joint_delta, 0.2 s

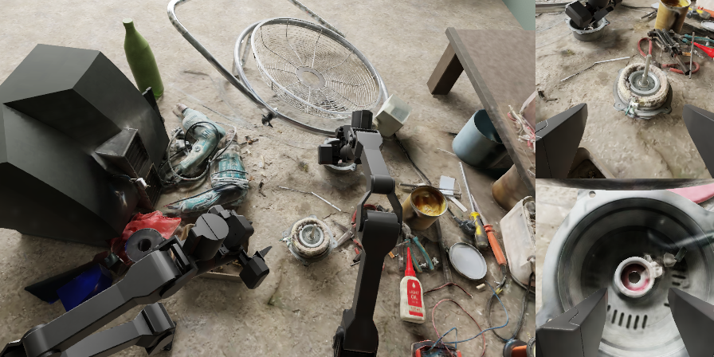R joints -2 135 112 -40 -5 -8, 564 -239 50, 46 6 -88, 12 -99 -1, 44. L joints -48 48 42 -26 0 -1, 195 8 217, 56 -64 -53, -75 -66 1, 71. Camera -85 -18 898, 54 2 -84, 7 -100 3

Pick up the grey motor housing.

R502520511510504503501 L500500500500500500499
